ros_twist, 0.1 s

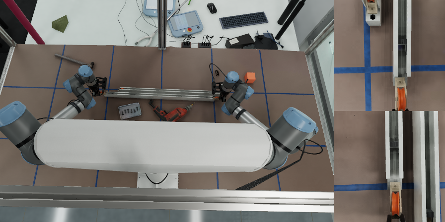R 533 -445 45, 0 0 -100, 100 -2 0, 13. L 555 457 43, 0 0 -100, -100 2 0, 13. Camera -187 -30 1598, 36 -1 -93, 1 -100 2

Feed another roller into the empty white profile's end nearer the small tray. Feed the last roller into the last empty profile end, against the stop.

right_twist: {linear: {x: 0.002, y: 0.036, z: 0.001}, angular: {x: 0.00, y: 0.00, z: 0.00}}
right_gripper: {position: 0.000}
left_twist: {linear: {x: -0.002, y: -0.037, z: 0.002}, angular: {x: 0.00, y: 0.00, z: 0.00}}
left_gripper: {position: 0.000}
